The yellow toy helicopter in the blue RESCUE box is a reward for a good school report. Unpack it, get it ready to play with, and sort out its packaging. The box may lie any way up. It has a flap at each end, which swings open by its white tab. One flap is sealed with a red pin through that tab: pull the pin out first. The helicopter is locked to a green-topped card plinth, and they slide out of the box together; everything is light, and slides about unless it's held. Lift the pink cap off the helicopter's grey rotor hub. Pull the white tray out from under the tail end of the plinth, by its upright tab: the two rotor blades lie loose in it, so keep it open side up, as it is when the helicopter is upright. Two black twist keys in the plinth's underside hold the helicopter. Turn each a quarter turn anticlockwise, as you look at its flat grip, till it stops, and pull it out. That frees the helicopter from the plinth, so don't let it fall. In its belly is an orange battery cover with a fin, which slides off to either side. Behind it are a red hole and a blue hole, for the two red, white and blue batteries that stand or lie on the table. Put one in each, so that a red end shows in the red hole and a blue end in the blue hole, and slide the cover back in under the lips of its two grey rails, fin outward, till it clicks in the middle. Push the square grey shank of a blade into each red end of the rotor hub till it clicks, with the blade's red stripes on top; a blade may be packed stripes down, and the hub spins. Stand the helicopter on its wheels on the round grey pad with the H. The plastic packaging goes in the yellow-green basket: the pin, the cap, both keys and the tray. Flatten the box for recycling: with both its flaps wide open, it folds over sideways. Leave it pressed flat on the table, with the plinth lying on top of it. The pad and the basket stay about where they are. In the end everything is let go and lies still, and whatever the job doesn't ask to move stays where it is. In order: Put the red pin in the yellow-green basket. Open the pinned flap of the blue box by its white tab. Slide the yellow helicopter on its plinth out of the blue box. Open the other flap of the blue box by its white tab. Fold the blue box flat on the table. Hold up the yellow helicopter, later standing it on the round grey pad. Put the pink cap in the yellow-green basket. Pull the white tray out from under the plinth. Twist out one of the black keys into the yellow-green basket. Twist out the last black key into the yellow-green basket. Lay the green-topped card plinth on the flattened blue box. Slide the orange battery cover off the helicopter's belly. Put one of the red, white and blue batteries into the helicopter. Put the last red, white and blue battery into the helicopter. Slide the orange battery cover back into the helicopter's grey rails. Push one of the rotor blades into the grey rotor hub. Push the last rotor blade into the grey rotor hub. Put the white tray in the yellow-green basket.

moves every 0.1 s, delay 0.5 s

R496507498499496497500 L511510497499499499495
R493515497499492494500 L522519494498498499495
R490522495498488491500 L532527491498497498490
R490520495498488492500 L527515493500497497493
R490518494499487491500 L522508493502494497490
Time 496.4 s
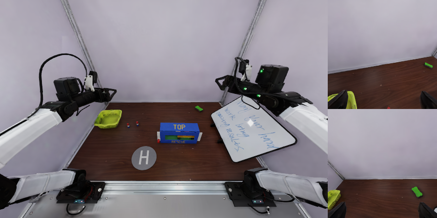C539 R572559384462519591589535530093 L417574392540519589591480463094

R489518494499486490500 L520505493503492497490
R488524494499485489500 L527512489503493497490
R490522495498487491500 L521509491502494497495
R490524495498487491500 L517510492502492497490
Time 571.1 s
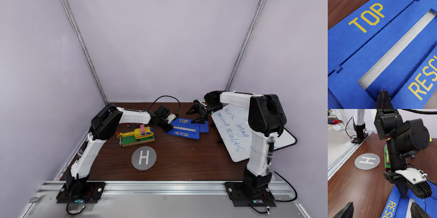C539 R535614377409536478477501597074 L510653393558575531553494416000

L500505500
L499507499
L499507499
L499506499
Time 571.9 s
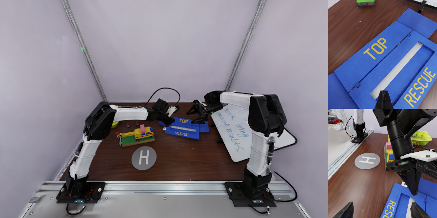C539 R535614377410537478477501597074 L513638397565566539553497415000

L499506499
L509514507
L519522515
L520522515
L520527515
L519527514
L520523515
L516526511
L506529503497500502500
L502527499497500502500
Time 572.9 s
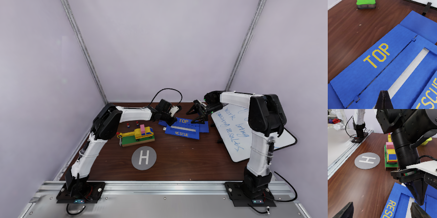C539 R535614377410537478477501597074 L518643401565565539553497415000

L500524497
L501522498
L501524498
L500529498
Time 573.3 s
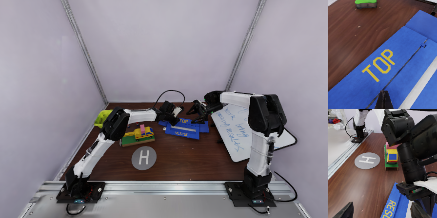C539 R535614377410537478477501597074 L523649407566564540553498415000

L499528496
L498523496
L497520495497500502500
L497520495497500503500
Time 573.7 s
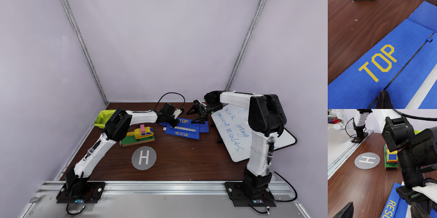C539 R535614377410537478477501597074 L524653407565565539553498415000

L490507492497500503500
L483493489497500503500
L479485488496500503500
L474472484496501504500
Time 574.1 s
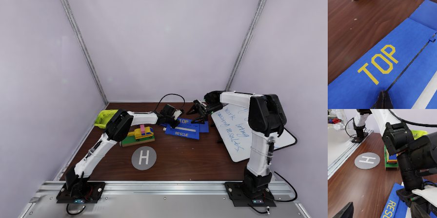C539 R535614377410537478477501597074 L524655408566563540553498415000

L474460485497501502500
L475451487
L476444484501504497516
L476444479501507495516
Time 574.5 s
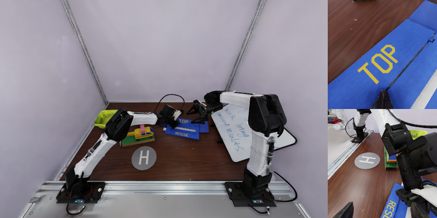C539 R535614377410537478477501597074 L523655407566563540553498415000

L472450473501510495515
L481461478501509496500
R495504502 L482461478502510495517
R489509504500499499500 L482460476502510494516
